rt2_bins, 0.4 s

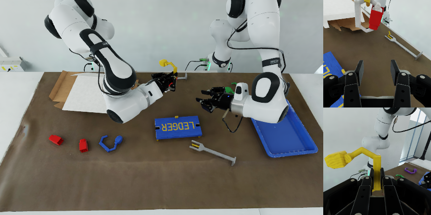R 426 36 264, -74 67 -11, 66 75 11, 14. L 483 166 180, -59 -69 -43, -79 59 13, 48. Camera 1041 -46 876, -58 3 -82, 2 100 2

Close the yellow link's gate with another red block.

0 129 123 124 106 126 108 254 127 163 120 161 127 140 115
